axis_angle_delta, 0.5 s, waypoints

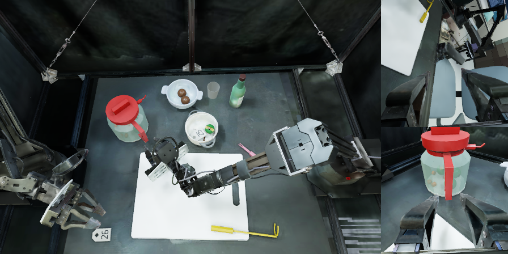R 78 141 75, 74 64 -21, 66 -75 0, 34. L -157 244 178, -34 -86 -38, -58 -13 80, 50. Camera -223 11 811, 44 0 -90, -3 -100 -1

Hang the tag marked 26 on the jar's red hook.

right position: 0.0 0.0 0.0
left position: -2.5 5.3 -10.0; rotation: 0.04 -0.99 -0.14 38.6; gripper: 5.0
